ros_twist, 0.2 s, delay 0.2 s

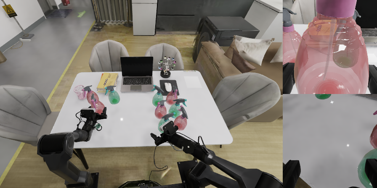R 218 -118 151, 65 52 -55, 58 -81 -8, 79. L 402 267 136, 97 -12 -22, -12 -99 1, 83. Camera -115 0 864, 66 -3 -75, -5 -100 0

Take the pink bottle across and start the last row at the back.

right_twist: {linear: {x: 0.008, y: 0.044, z: 0.068}, angular: {x: 0.08, y: -0.05, z: 0.36}}
right_gripper: {position: 0.080}
left_twist: {linear: {x: -0.053, y: -0.133, z: 0.029}, angular: {x: -0.01, y: -0.02, z: -0.40}}
left_gripper: {position: 0.065}
